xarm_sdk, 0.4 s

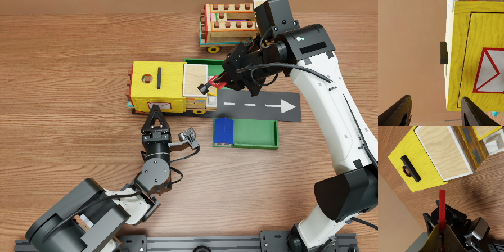R 361 -38 260, 11 64 -76, -54 -60 -58, 4. L 320 113 169, 100 5 -1, -1 0 -100, 46. Camera 18 44 908, 34 -2 -94, -3 -100 1
right.set_servo_cartesian([361.0, -38.3, 260.5, -142.5, 16.2, -29.9])
right.set_gripper_position(39)
left.set_servo_cartesian([319.9, 113.1, 169.5, -90.4, -0.1, -87.3])
left.set_gripper_position(415)

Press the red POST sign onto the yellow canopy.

right.set_servo_cartesian([382.1, -5.2, 267.5, -137.8, 0.8, -12.0])
right.set_gripper_position(0)
left.set_servo_cartesian([319.6, 113.4, 170.1, -90.4, 0.0, -87.2])
left.set_gripper_position(416)
